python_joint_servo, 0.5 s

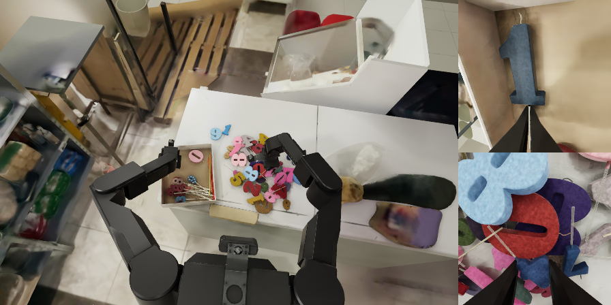R joints -71 15 84 -43 -52 72 62, 530 -134 31, -8 -2 -100, 98 19 -8, 34. L joints 68 -43 -95 80 81 48 -70, 488 342 14, 2 24 -97, 10 -97 -24, 1. Camera 6 22 1140, 46 3 -89, 8 -100 1
right.servo_j([-1.247, 0.263, 1.466, -0.742, -0.907, 1.255, 1.091])
right.gripper.move(0.034)
left.servo_j([1.187, -0.757, -1.659, 1.392, 1.407, 0.833, -1.215])
left.gripper.move(0.001)

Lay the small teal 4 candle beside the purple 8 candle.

right.servo_j([-1.268, 0.256, 1.466, -0.695, -0.894, 1.297, 1.069])
right.gripper.move(0.026)
left.servo_j([1.209, -0.762, -1.680, 1.407, 1.430, 0.842, -1.206])
left.gripper.move(0.000)
